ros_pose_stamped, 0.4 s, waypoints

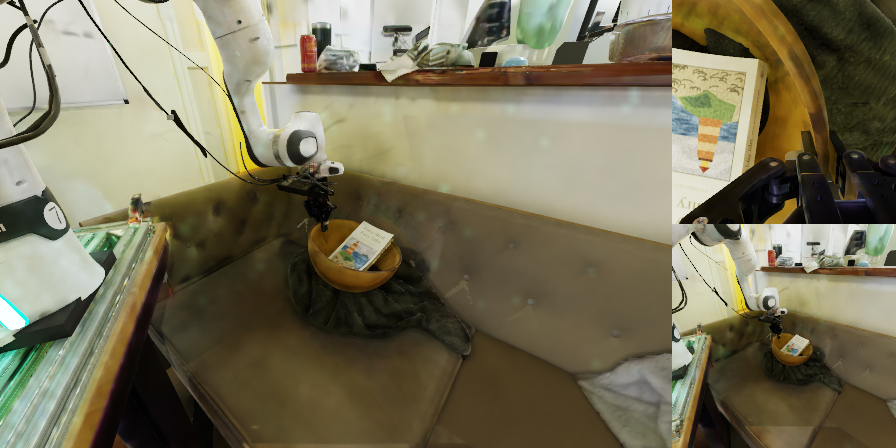R 501 328 181, 7 -10 -99, -47 87 -12, 14. Camera 285 -410 609, 29 83 -48, 94 -34 -2
pose: {position: {x: 0.5005, y: 0.3285, z: 0.1813}, orientation: {x: -0.245, y: 0.968, z: -0.056, w: 0.025}}
gripper: {position: 0.0137}

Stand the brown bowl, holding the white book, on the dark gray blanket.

pose: {position: {x: 0.4983, y: 0.3255, z: 0.1761}, orientation: {x: -0.247, y: 0.967, z: -0.064, w: 0.017}}
gripper: {position: 0.0000}
